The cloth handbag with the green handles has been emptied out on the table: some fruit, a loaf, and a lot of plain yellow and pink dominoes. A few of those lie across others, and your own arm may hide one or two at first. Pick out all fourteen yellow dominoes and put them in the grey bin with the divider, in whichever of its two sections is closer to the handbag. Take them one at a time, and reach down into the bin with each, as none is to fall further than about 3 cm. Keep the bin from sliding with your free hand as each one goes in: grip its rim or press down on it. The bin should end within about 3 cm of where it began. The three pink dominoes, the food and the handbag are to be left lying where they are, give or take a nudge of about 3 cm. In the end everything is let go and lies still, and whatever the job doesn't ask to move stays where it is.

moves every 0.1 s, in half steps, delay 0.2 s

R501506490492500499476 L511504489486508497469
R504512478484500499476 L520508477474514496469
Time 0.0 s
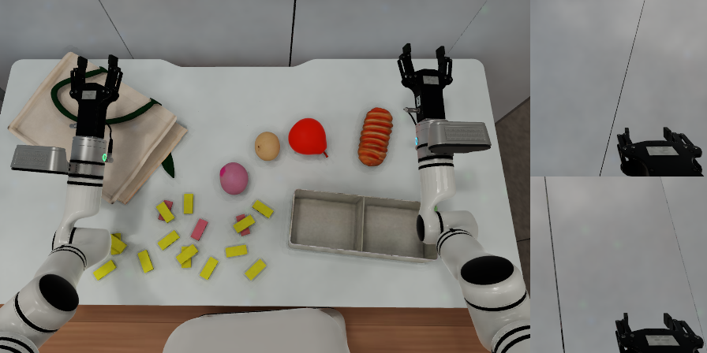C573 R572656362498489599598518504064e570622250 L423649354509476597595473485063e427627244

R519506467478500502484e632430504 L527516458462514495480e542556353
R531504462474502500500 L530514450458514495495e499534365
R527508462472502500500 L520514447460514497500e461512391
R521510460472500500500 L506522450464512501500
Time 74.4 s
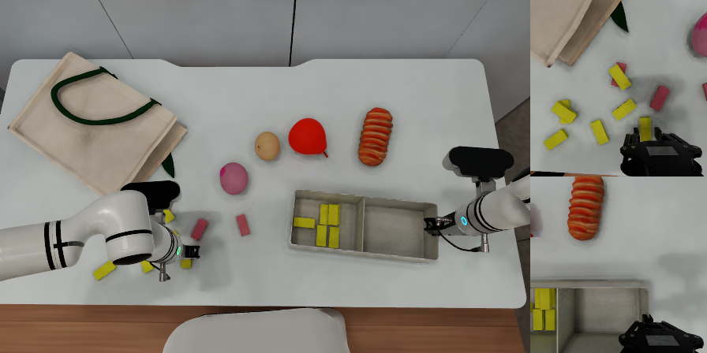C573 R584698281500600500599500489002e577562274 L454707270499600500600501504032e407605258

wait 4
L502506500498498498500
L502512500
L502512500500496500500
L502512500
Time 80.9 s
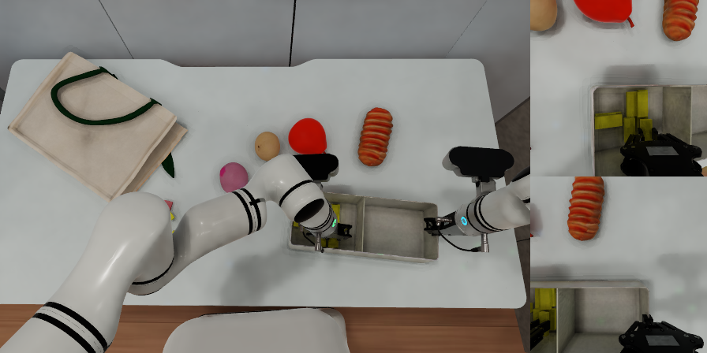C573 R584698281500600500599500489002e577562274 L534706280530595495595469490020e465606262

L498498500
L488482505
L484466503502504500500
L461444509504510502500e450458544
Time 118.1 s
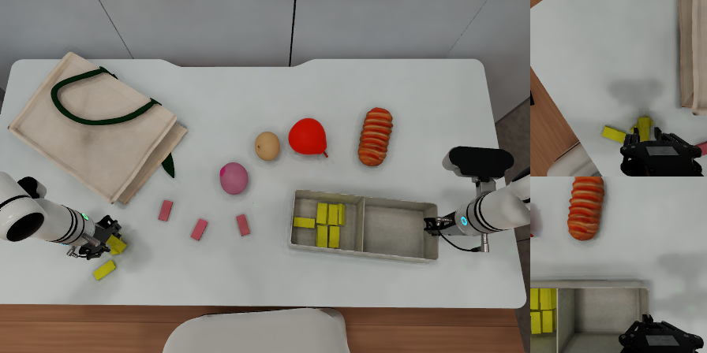C573 R584698281500600500599500489002e577562274 L416704278500600500553500585032e387592244

L504500496
L502500498
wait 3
L500508498
L502514500
L500512500
L500512500
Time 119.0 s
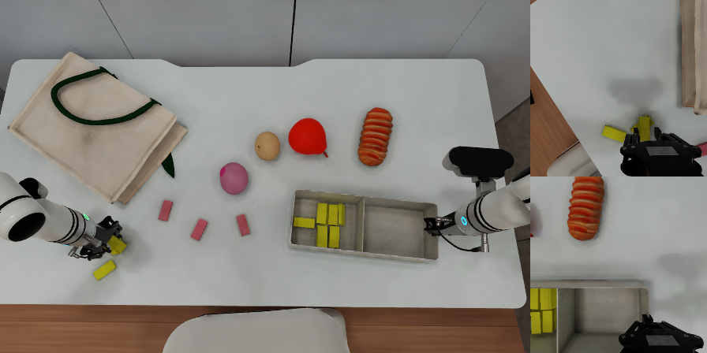C573 R584698281500600500599500489002e577562274 L416705278500600500553500585032e387593244

L500514500
L500516498
L500510500
L500504500
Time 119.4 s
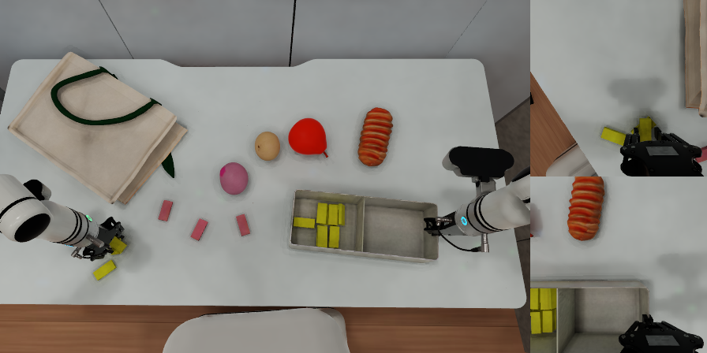C573 R584698281500600500599500489002e577562274 L416708278500600500553500585032e388595244

hold
hold
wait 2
L498500500502502500468
L498500500502502500468
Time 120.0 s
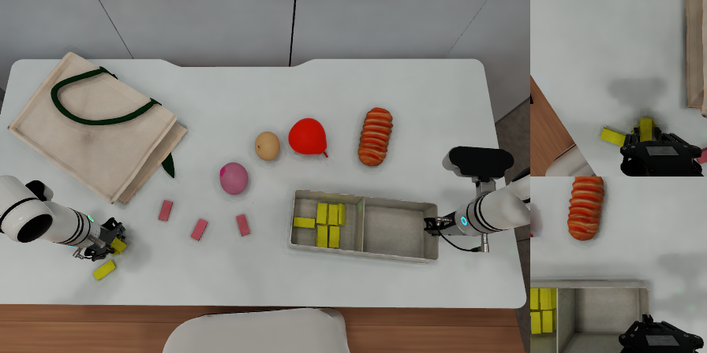C573 R584698281500600500599500489002e577562274 L417709278500600500553500585032e388595244

L498500498500500500481
L498500500500500500482
L498480500500502500482
L500460500500504500482
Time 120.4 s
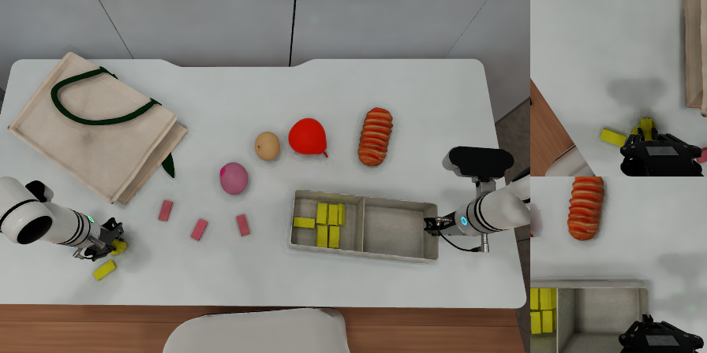C573 R584698281500600500599500489002e577562274 L417709278500600500554499584019e388595244

L526458504502508498490
L552466506502514496490
L570476508502518494490
L572482508504518494490
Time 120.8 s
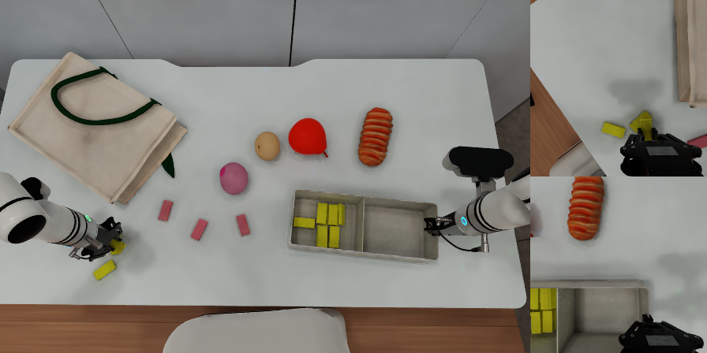C573 R584698281500600500599500489002e577562274 L419703277501600500557500582019e387592244

L576486506504520494490e519520516
L576486504502520494490e523524518
L580488504503520492490
L578488504503520492490
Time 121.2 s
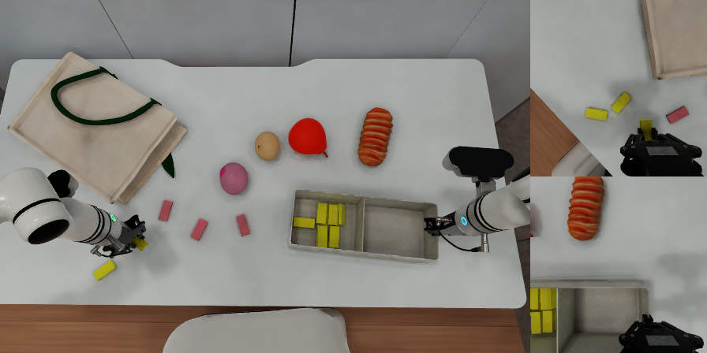C573 R584698281500600500599500489002e577562274 L433699278504600502567496575019e390594249

L578488504502520494490
L576488502502518494490
L578488502502520494490
L576488502502520494490
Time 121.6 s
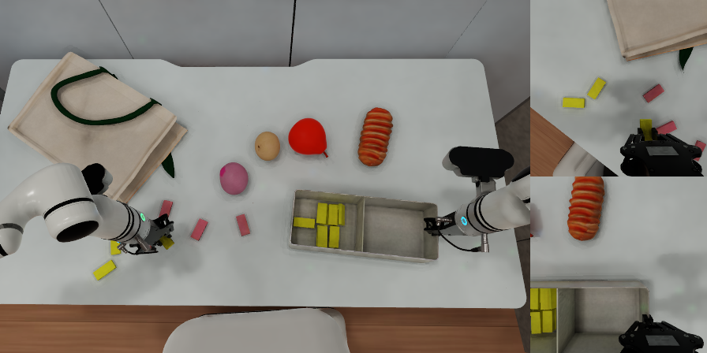C573 R584698281500600500599500489002e577562274 L447697279508600502575492565019e396597254

L578488504502520494490e542524521
L576488504502520494490e545526520
L580488502502518494490
L578488502502518494490
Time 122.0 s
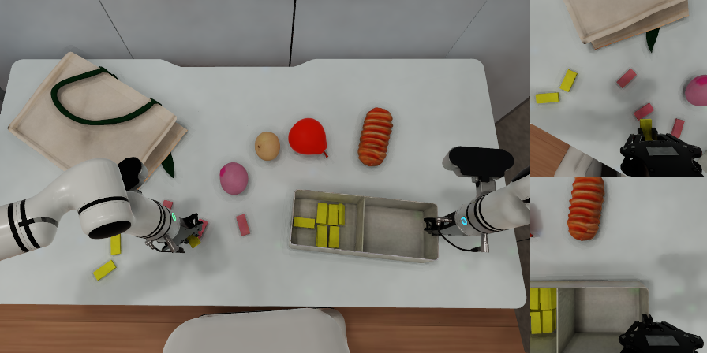C573 R584698281500600500599500489002e577562274 L462694279512599502583489555019e404600259

L578488504505518492490
L578488502503518492490
L578488504502520494490
L580486502502520494490
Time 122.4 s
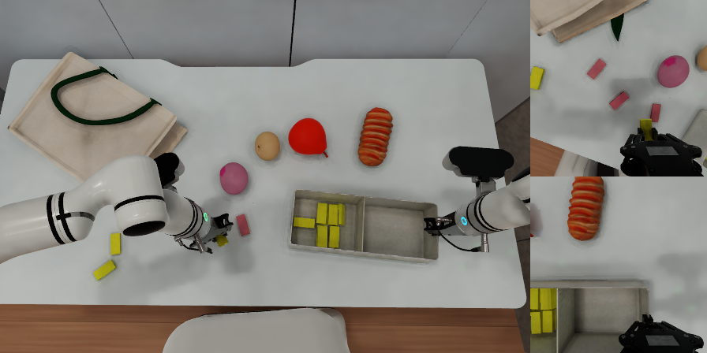C573 R584698281500600500599500489002e577562274 L478692280516599502589484543019e414602264

L580486500502520494490e555512512
L578486500502518494490e555514510
L578488498502518494490
L578488500503520492490
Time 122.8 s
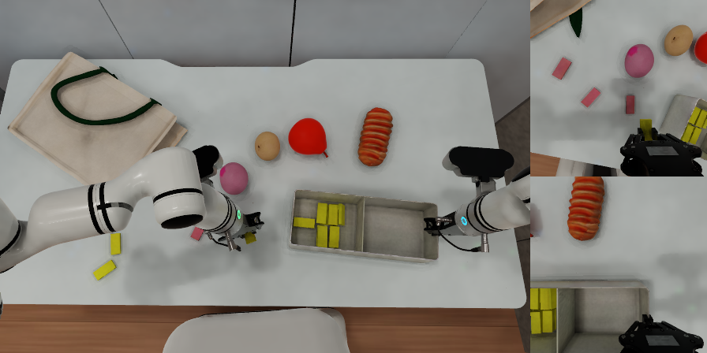C573 R584698281500600500599500489002e577562274 L491690280519598501593481532019e423603268

L580488500501520492490
L578492498500518494490
L581496496502518494490
L581498496503518492490
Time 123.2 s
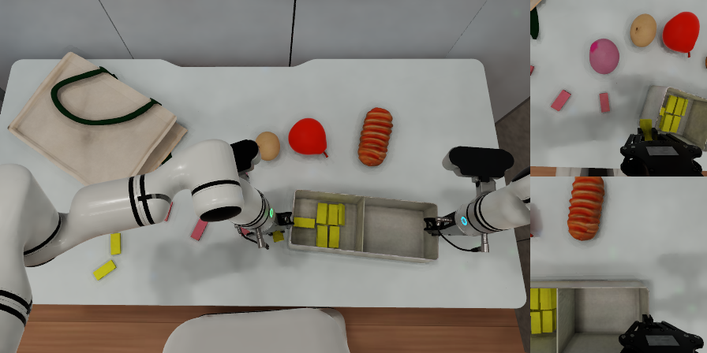C573 R584698281500600500599500489002e577562274 L505689281523597500596478519019e434603270

L581504496503518492490
L579512496502518494490
L571522492500518494490
L561526491500518494490
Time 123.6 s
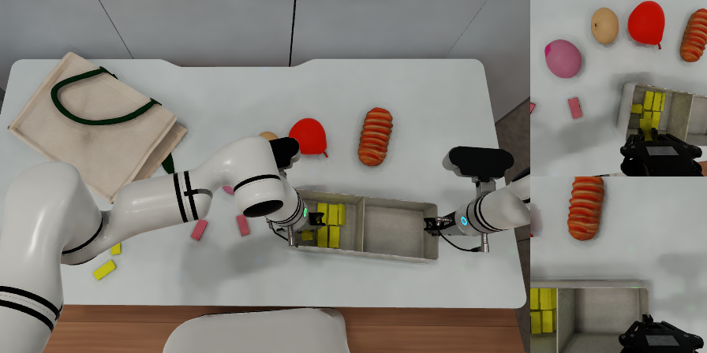C573 R584698281500600500599500489002e577562274 L521690282526596498596474505019e448603269

L539518491500510496490
L529518492500510496490
L524526496500514494490
L521520494500508496490e516494497
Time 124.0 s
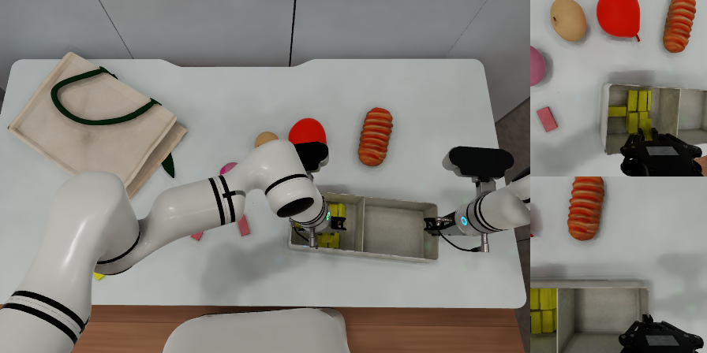C573 R584698281500600500599500489002e577562274 L529694281529596497596471496019e456604267

L517516493500504498490e516490499
L514514501
L510516499500502498490
L509514493
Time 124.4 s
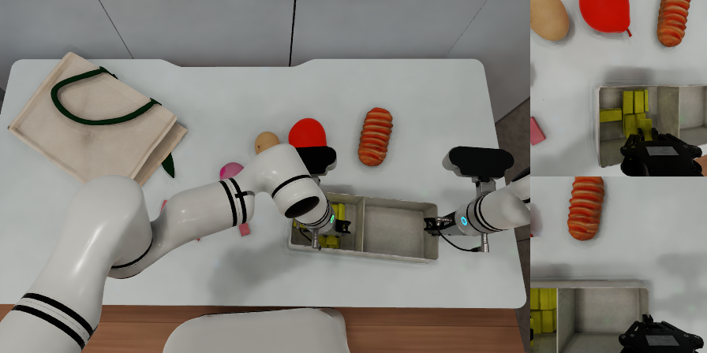C573 R584698281500600500599500489002e577562274 L532699281530595495595470491019e459604266

L508512495
L508512497
L510512495e514492499
L510512497e514492499
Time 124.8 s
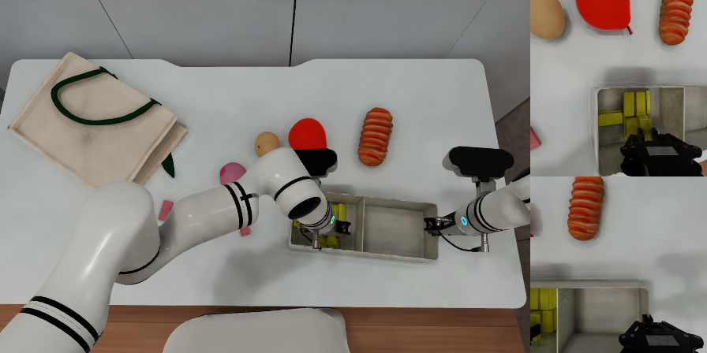C573 R584698281500600500599500489002e577562274 L533702281530595495595470490019e462604265

L508502501
L504500498
L504500496
hold
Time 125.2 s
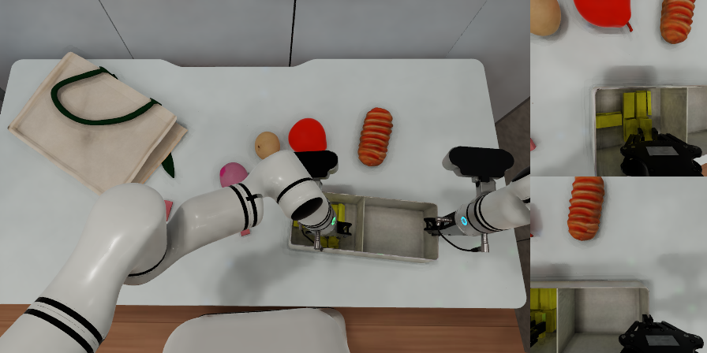C573 R584698281500600500599500489002e577562274 L534704280530595495595469490019e463604264

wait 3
L502498500500502500514
L502498500500500500514
L500498500500500500512
L498496500
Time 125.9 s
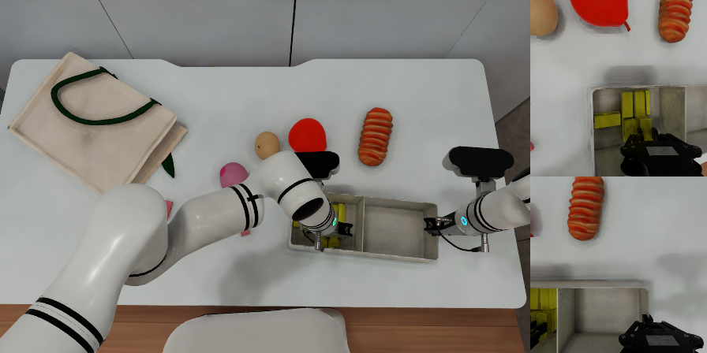C573 R584698281500600500599500489002e577562274 L534703280531595495594469490025e463604264

L488482503
L482468505
L455452510502496504500e449456542
L433442513502496506500e430446547
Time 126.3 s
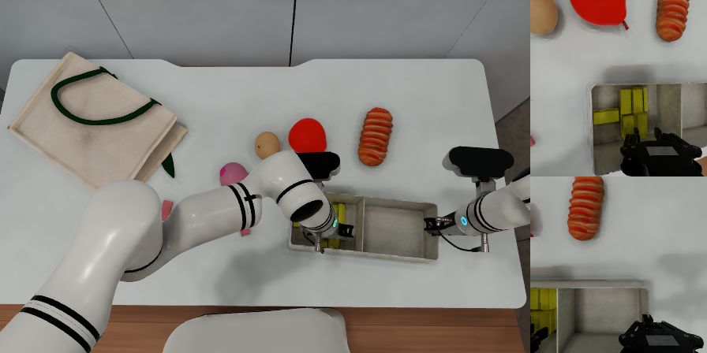C573 R584698281500600500599500489002e577562274 L533700279531595494594468489032e459601267

L426446518502496504500
L426460516502494504500
L451480510
L451486510502498504500
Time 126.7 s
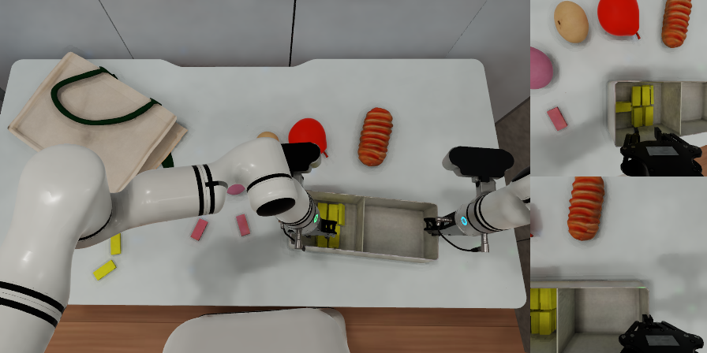C573 R584698281500600500599500489002e577562274 L522691279529596495595471492032e449595273

L438484503502496504500
L423486508502494506500
L423490508502496506500
L423496508502496506500
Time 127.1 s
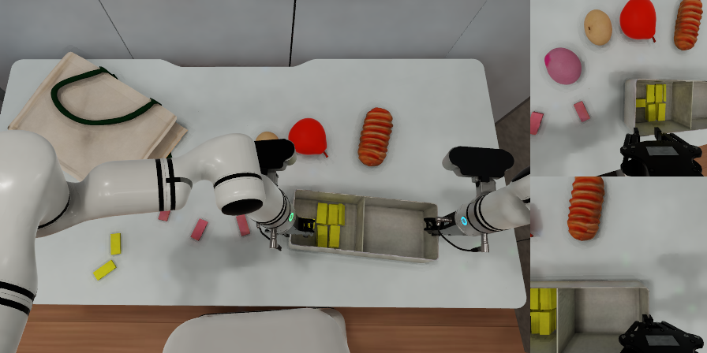C573 R584698281500600500599500489002e577562274 L511687279526596496596473493032e439591275

L421500506502494506500
L421504504502494506500
L423506504500496506500
L423510504500494504500e441508481
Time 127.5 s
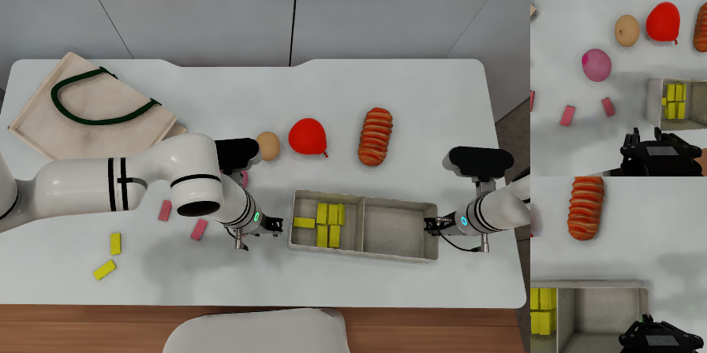C573 R584698281500600500599500489002e577562274 L497687280523597497597477496032e428589274

L424512502500494504500e442510477
L422516498500494506500
L426514500502494506500
L426516500502496506500
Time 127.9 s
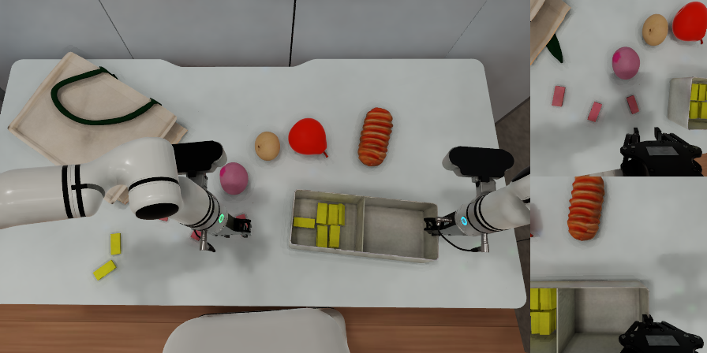C573 R584698281500600500599500489002e577562274 L482689279520598497598480498032e417589271

L426516502500496506500
L426516500500496506500
L426516498500494504500e453506466
L426516498502494504500e453506464
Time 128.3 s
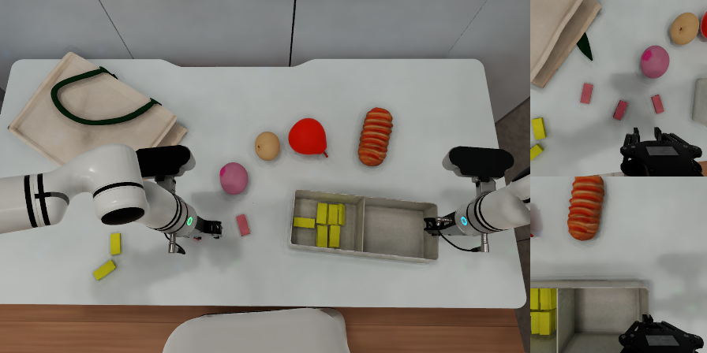C573 R584698281500600500599500489002e577562274 L468692279516599498599484500032e408588267

L422516498500494506500
L426516498500496506500
L424516498500494506500
L424516498500494506500
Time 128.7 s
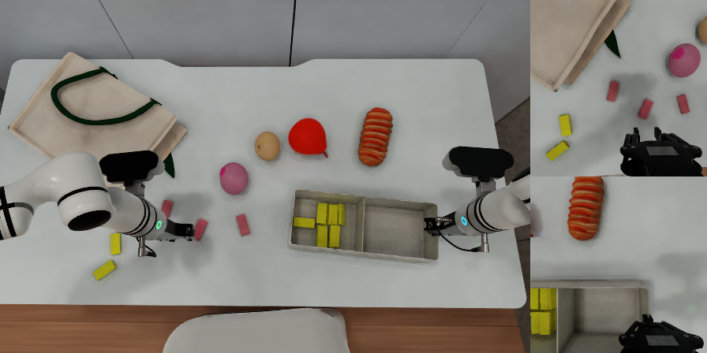C573 R584698281500600500599500489002e577562274 L454695279513599499599487503032e399588261

L424516500502494506500
L424518498502494506500e469504463
L422518498500494506500e471506462
L426518496500492506500
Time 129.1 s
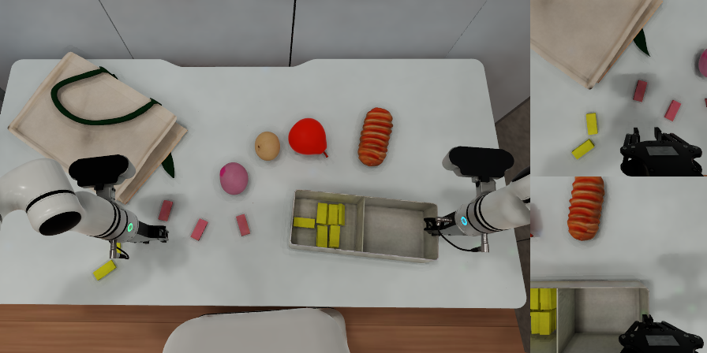C573 R584698281500600500599500489002e577562274 L439698278510600500599490505032e393587255

L434516497500494504500
L460508499
L464508497500494504500
L466510499500496504500
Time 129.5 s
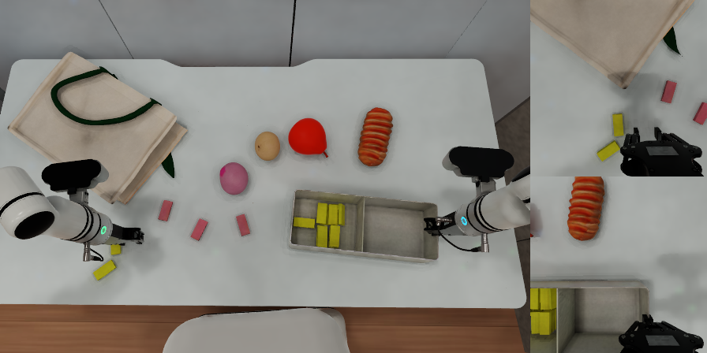C573 R584698281500600500599500489002e577562274 L427702278507600500599493508032e389588249

L470508500
L476506500500496504500
L478506500
L478506500500496504500
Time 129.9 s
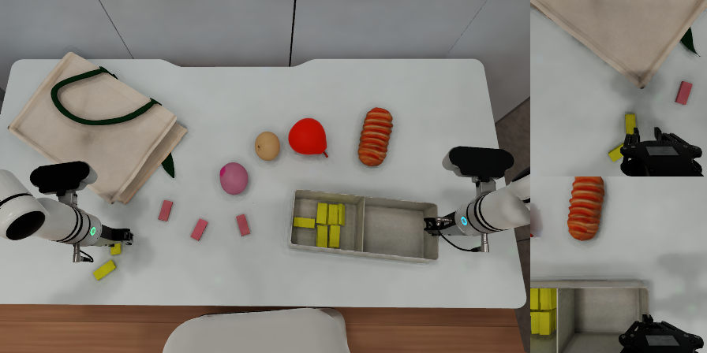C573 R584698281500600500599500489002e577562274 L421703278504600500599496510032e388587248

L482506499
L484508499502498504500
L484508499
L492510499500498502500
